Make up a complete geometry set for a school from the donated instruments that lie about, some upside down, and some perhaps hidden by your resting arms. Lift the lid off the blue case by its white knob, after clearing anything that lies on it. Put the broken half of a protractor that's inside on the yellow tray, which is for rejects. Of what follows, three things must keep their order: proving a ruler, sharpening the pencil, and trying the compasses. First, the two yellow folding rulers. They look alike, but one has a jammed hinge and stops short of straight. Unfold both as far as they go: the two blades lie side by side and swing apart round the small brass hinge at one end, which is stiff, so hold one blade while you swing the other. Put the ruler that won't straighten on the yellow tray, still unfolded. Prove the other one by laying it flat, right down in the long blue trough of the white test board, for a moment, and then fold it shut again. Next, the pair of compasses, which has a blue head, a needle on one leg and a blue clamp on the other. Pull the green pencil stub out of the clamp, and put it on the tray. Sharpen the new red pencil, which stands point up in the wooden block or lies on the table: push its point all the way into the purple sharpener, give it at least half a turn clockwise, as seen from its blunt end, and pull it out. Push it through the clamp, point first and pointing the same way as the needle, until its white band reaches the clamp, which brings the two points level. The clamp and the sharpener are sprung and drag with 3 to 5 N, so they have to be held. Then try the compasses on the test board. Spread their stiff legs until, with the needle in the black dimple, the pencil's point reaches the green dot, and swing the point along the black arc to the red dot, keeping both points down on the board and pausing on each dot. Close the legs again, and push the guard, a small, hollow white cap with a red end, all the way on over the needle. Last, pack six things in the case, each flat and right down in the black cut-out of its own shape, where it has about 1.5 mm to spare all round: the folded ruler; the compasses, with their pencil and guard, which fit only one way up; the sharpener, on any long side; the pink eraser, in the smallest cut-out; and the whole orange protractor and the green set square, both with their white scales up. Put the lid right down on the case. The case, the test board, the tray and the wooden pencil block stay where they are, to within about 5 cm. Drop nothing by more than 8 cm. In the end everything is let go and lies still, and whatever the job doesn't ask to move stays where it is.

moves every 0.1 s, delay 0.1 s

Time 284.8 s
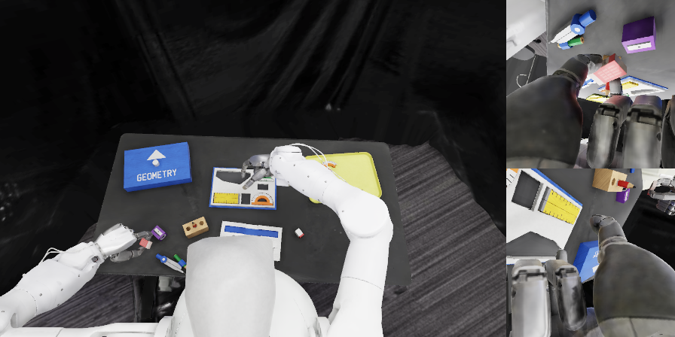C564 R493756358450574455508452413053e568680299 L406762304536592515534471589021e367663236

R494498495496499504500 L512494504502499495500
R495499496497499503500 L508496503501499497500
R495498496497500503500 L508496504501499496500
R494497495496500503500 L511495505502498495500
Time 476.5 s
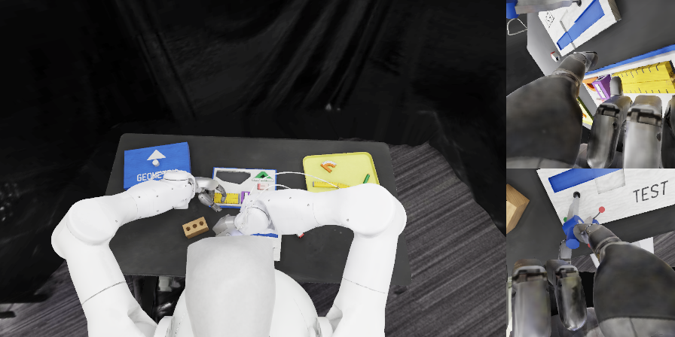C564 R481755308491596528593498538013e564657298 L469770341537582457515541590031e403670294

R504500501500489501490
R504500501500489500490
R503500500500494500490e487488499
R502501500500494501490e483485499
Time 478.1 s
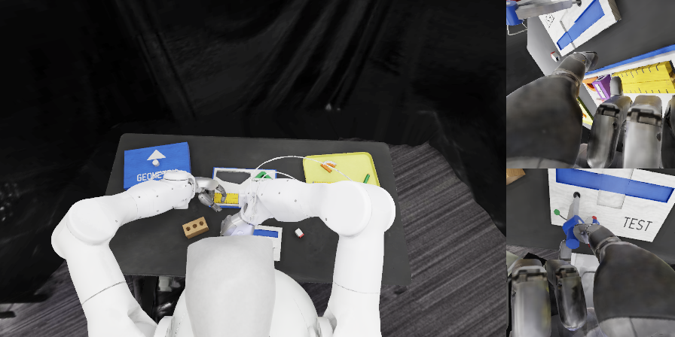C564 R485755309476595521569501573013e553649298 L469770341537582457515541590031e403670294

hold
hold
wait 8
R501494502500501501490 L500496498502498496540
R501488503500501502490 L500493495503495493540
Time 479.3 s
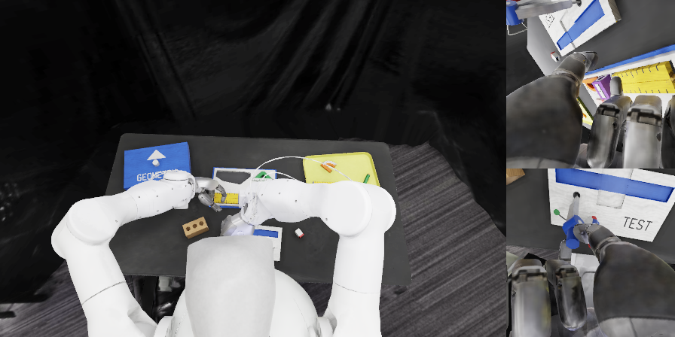C564 R485755309476595522569500572013e554648298 L469769341538582457515540590042e403670293

R499486502499502503490 L500493494503494492529
R499489501499502502490 L500495495503496494514
R500491505498505505490 L500493494503495492506
R500491509497508509490 L500491493504493490500
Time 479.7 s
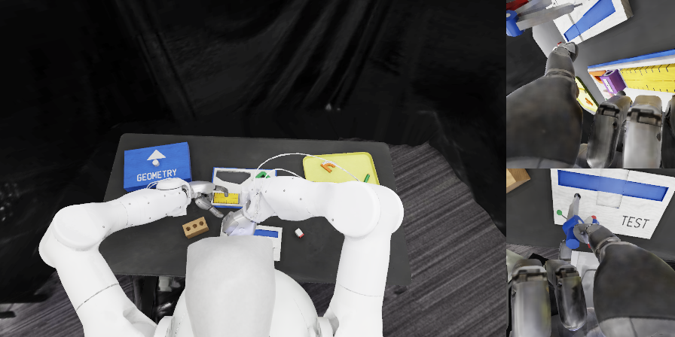C564 R486750311474594522572503570013e557646296 L469767338550579465512534593081e396671289

R501492509497508509490 L499492493504494491500
R501493509497508508490 L499491492504494490500
R501493511497509509490 L500491491505493489500
R501494509497508509490 L500492493504494491500
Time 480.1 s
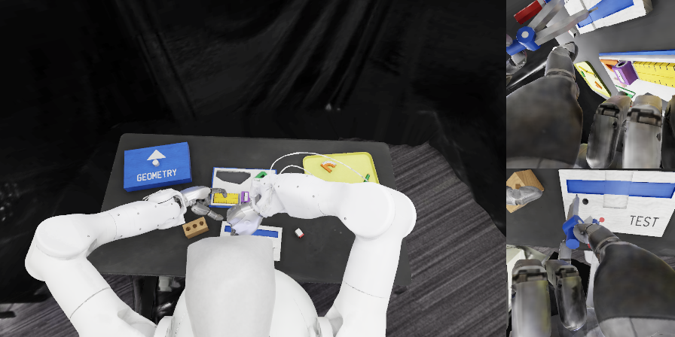C564 R487747315466591522579515560013e564649295 L469763335565572476507525596081e389673283

R501494509497508509490e522514497 L499492493503494491500
R501492510497509509490e524517496 L500491492504493490500
R501493510497508508490 L500492493504493491500
R500494509497507508490 L499493493503494492500
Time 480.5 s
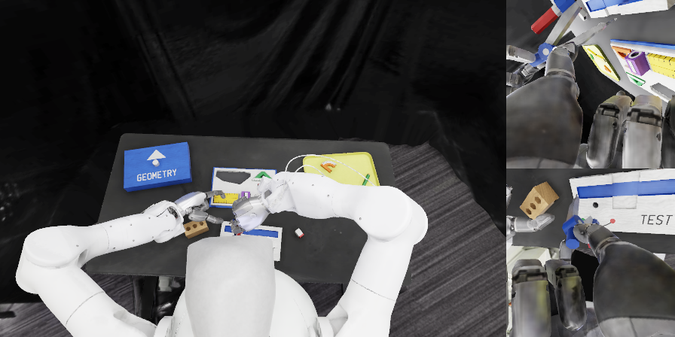C564 R488745320458588523583527549013e573654294 L469759332576564488501518598081e383676277

R500494508497507508490 L499493493503495492500
R501494508498507507490e518515495 L500494494503495492500
R500495507498506506490e517517495 L500495495503495494500
R501496506498505506490 L500495495503496494500
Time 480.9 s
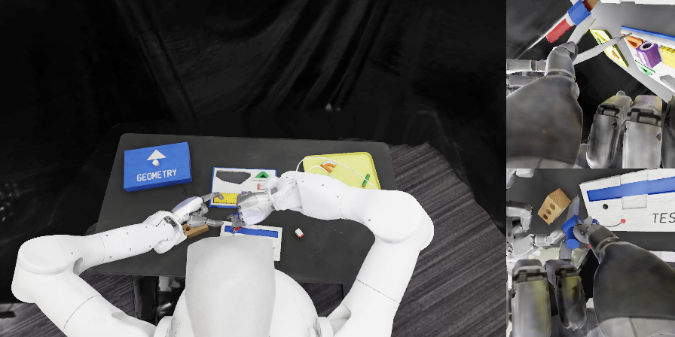C564 R488743324452584524584537539013e578658293 L469756329584555497494514599081e380679273

R500495505498505506490 L500495496502496494500
R500495505499504505490 L500496496502496495500
R499495505499504504490 L500496496502497496500
R499496504498504504490e510513496 L500496497501498496500
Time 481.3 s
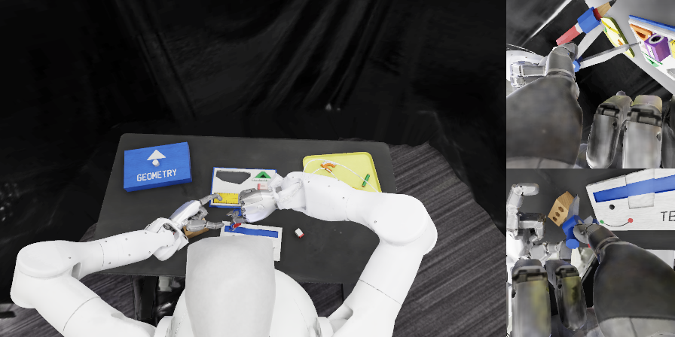C564 R489741326448582526584543532013e582662291 L469754327588548504490510599081e378682271

R500496504498503504490e511515495 L500497497502498496500e495510491
R500497503499503503490 L500498497501498497500e495510491
R499497502500502503490
R500497503499502503490
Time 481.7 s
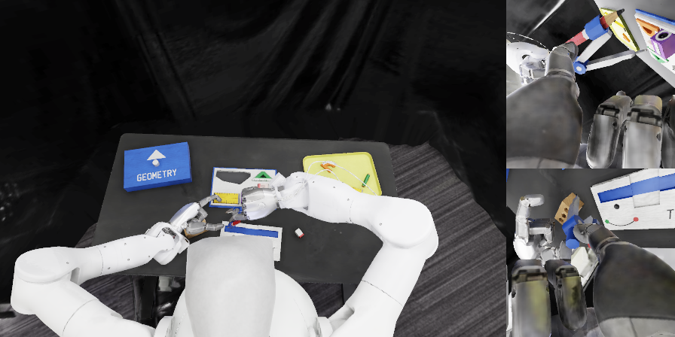C564 R489741327446580527584547528013e585666290 L469753326590544507488509599081e377684268

R500497503499503504490
R499497503499502504490e507510496
R499497502499502503490e506510496
R500497503499503503490
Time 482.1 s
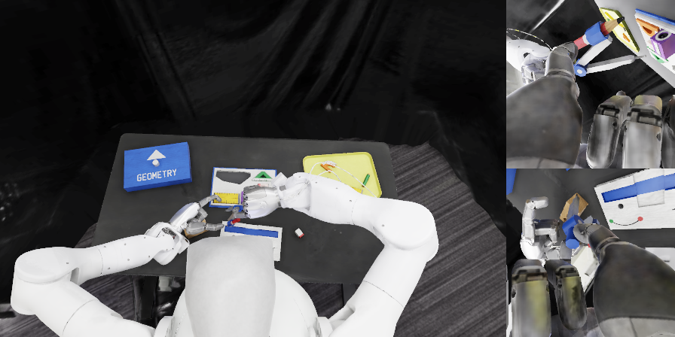C564 R489740329444578527583550525013e587668289 L469753326590544507487509599081e377685268

R499496503499502503490 Le497505495
R499496503499502503490 Le497506494
R499497503500502503490
R499497503499503503490e506509496
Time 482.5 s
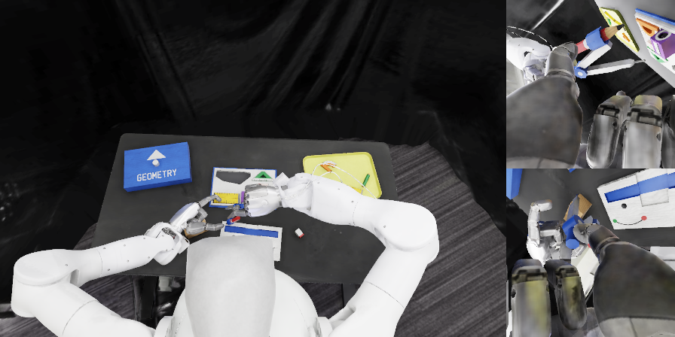C564 R490739330443577528582553521013e588669289 L469753326590544508487509599081e376686267

R500496503499503503490e506510496
R500497502
R499498501
R499498500
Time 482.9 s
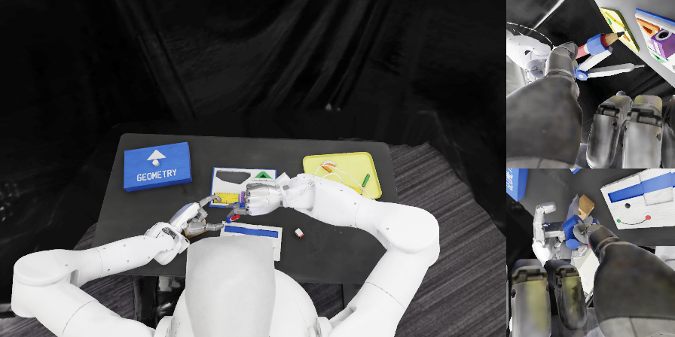C564 R490739331442576530582555518013e590672287 L469753326590543508487509599081e376686267

R499498500
R499498500
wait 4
L504502501501500500496
L508505501
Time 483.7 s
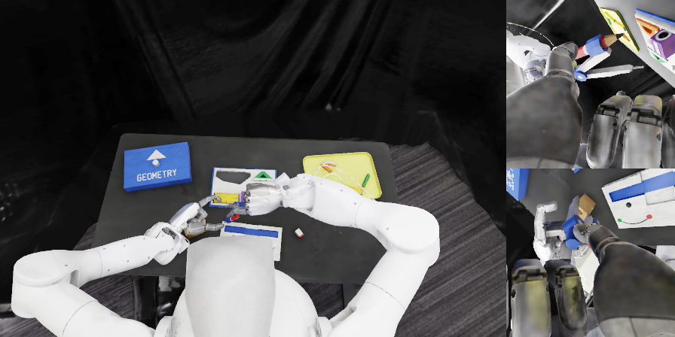C564 R490738331442576530581555518013e590672287 L470753326590544508487509599081e376686267

L509505500
L505503500
L504503501
L506503501
